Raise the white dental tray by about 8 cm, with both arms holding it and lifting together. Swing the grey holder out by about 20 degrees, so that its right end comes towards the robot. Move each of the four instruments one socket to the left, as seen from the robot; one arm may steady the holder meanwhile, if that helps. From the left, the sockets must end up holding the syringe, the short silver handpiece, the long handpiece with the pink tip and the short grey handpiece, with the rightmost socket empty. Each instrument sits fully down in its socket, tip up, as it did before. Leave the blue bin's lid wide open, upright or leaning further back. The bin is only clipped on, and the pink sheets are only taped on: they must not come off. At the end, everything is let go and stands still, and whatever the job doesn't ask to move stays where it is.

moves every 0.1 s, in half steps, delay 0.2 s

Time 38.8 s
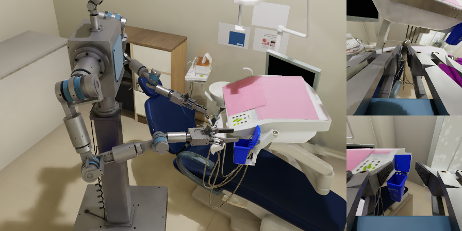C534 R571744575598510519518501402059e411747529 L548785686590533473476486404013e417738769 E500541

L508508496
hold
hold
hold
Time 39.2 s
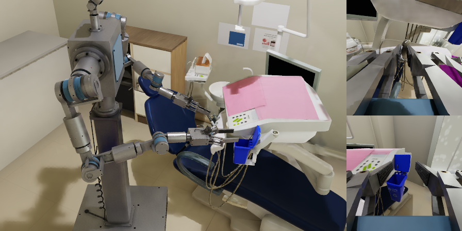C534 R571744575598510518518501402059e411747529 L552788684590533472476486404013e422738767 E500541

hold
L512506494502500504490
L521514487506498506490
L523518487
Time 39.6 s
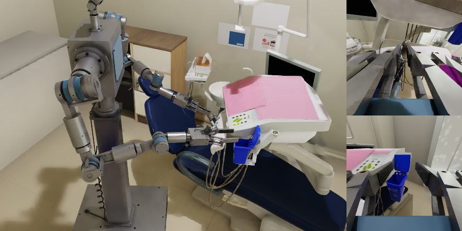C534 R571744575598510518518501402059e411747529 L552788684590534473476486404013e422738767 E500541

L521522487
L512514494
L504502498
hold
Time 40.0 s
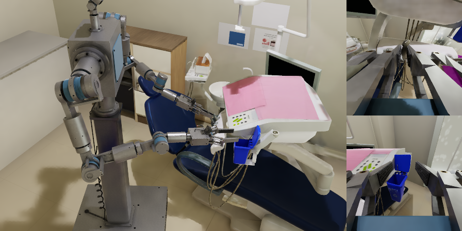C534 R571744575598510519518501402059e411747529 L556792682590536474477488403013e427739763 E500541

hold
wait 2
L506510496
L512516492498500498490
L514520489498500492490
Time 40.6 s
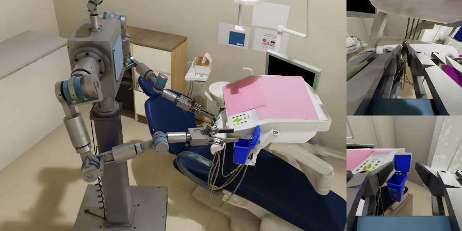C534 R571744575598510519518501402059e411747529 L557792682590536474477488403013e427740762 E500541

L514524491498498488490
L508520494498498488490
L502516496500498488490
L500508498500498494490
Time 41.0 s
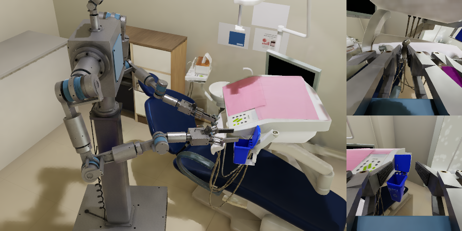C534 R571744575598510519518501402059e411747529 L559797680592530474477486404013e423743755 E500541

hold
hold
hold
hold
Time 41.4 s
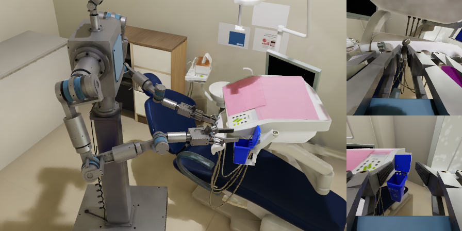C534 R571744575598510519519501402059e411747529 L559798679593527475478486403013e419745749 E500541

hold
L500500500500500500514
L500500500500500500512
L500502500500500500510
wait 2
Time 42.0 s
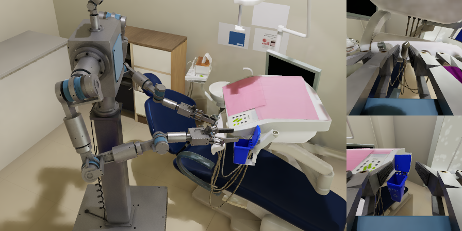C534 R571744575598510519519501402059e411747529 L559798680593527475478487403022e419745749 E500541

hold
L484496505
L468490507
L437484517
L411478524
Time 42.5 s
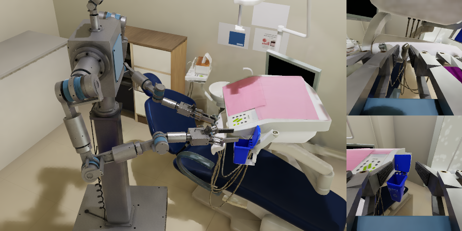C534 R571744575598510519518501402059e411747529 L558797680593526475478487403023e417745750 E500541

L418488495504500498508
L434496465506502496508
L451498422510502494506
L458502394512500492500
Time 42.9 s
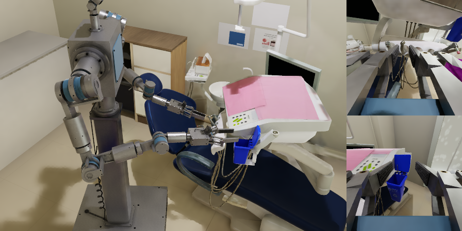C534 R571744575598510518518501402059e411747529 L543793681593525475477489403027e405744753 E500541

L468502389510500492500
L472502401510500492500e486510406
L505506430506500496500e507508424
L536510451504500498500
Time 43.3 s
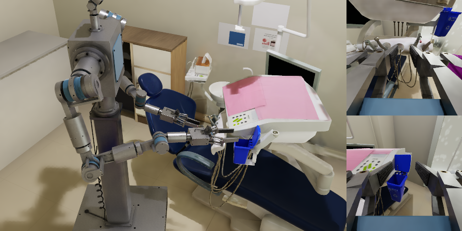C534 R571744575598510519519501402059e411747529 L534793660595522476476498403030e402747738 E500541

L541506476
L532504489
L516502495
L506500498
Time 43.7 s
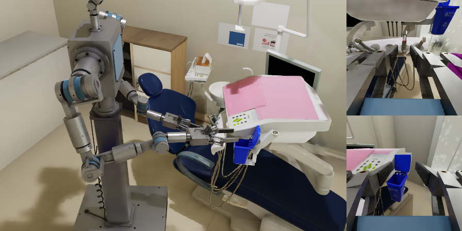C534 R571744575598510519519501402059e411747529 L539795651595521477476501403030e405748728 E500541

hold
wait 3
L510506496
L520510493498500500500
L536510491
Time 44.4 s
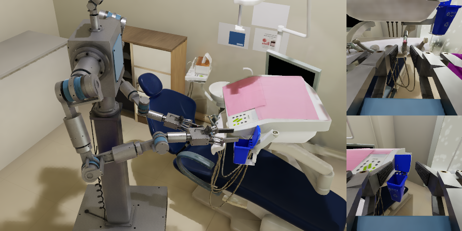C534 R571744575598510519519501402059e411747529 L541796651595521477476501403030e408748727 E500541

L546512488
L536506491
L524502493
L512500496
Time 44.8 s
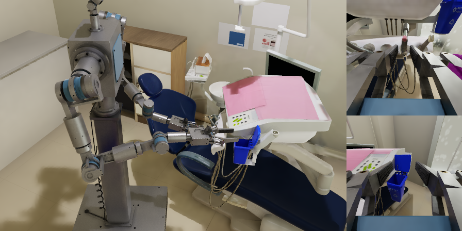C534 R571744575598510519519501402059e411747529 L548798649595521477477500403030e414748724 E500541

L504498500e512500506
L500500500500498500469e510500506
L500502500500498500469
L500500500500500500481
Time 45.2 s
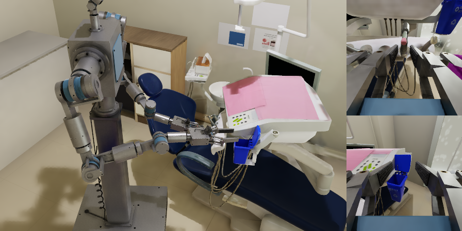C534 R571744575598510519519501402059e411747529 L550799649595521477477500403024e417748723 E500541

L500500500500500500483
L500500500500500500483
L500500500500500500483
hold
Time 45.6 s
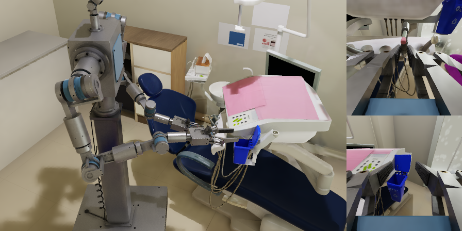C534 R571744575598510519519501402059e411747529 L550799649595521478477500403017e417748723 E500541

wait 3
L496492500502500508490
L492484500503500514490
L480482503499500514490
L472476505500500512490
L458464510500500508490e473500537
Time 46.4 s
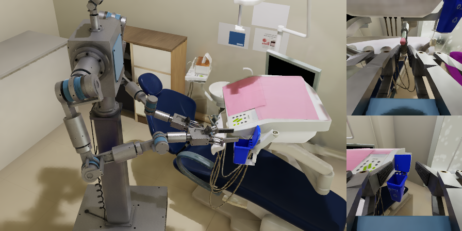C534 R571744575598510519518501402059e411747529 L549797649594527478477501403017e414748724 E500541

L447452514e466500543
L433462519
L423472521
L441486534
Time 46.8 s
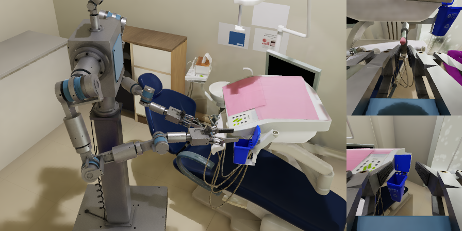C534 R571744575598510519518501402059e411747529 L540788651592531478477500403017e407748730 E500541

L462496550
L493500564
L515502573500500502490
L538500547
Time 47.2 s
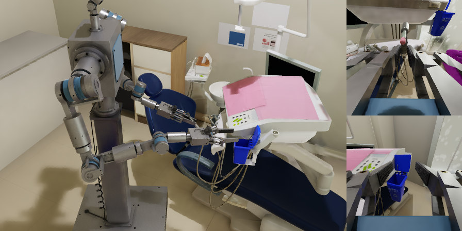C534 R571744575598510519518501402059e411747529 L529786659592532478477500403017e398746738 E500541

L551500516
L556500496
L554502490
L538506491
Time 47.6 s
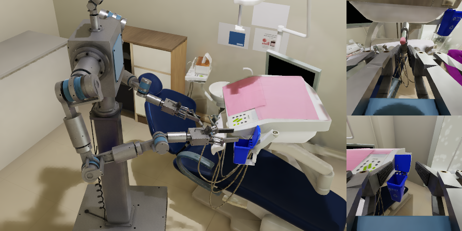C534 R571744575598510519519501402059e411747529 L537786667592533478477499403017e403746745 E500541

L524512495
L510508498
hold
hold
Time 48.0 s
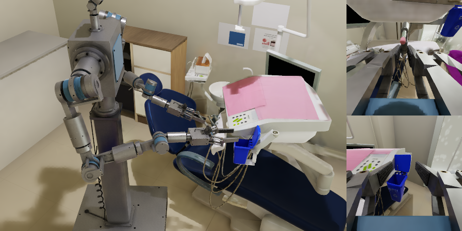C534 R571744575598510519519501402059e411747529 L544788666592532478477500403017e409747743 E500541

hold
hold
L510502498506498500490
L518506495510494500490
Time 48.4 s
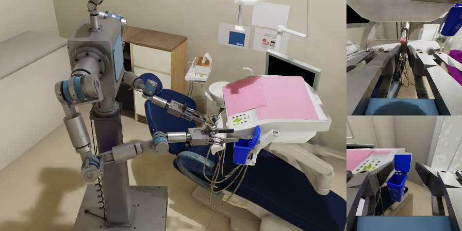C534 R571744575598510519519501402059e411747529 L544788666592532478477500403017e410747742 E500541

L530520491506496500490
L538534488
L536532491500500496490
L530528493498498492490
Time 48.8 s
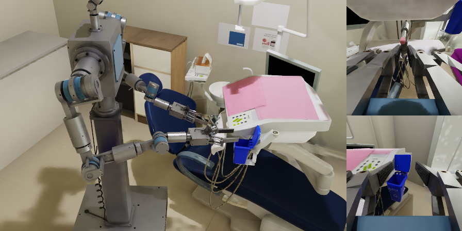C534 R571744575598510519519501402059e411747529 L548791664593533481479504402017e412748737 E500541

L520524495500500488490
L514518495499500486490
L506510498502500492490
hold
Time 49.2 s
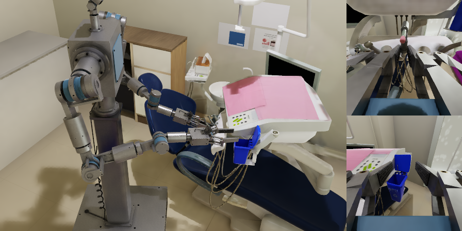C534 R571744575598510519519501402059e411747529 L553798663594527482480503402017e415748732 E500541

hold
hold
L500498500500500500514
L502498500500500500512
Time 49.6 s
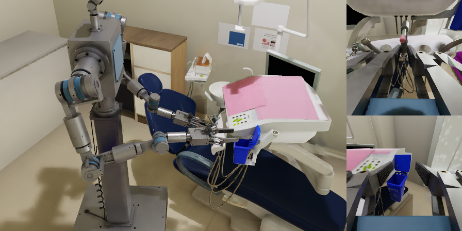C534 R571744575598510519519501402059e411747529 L554799663595526482480504402017e415748730 E500541

L502498500500500500511
L500502500
hold
hold
